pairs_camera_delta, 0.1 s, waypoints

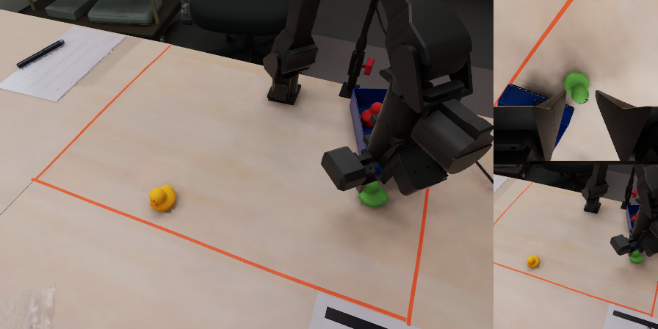R 209 29 568, 2 64 77, -94 29 -21, 44. Camera 500, -2 -64 -77

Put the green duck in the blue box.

position x=+0 y=+3 z=+3 rotation rx=+0.0 ry=+0.0 rz=-0.1 grip=-36
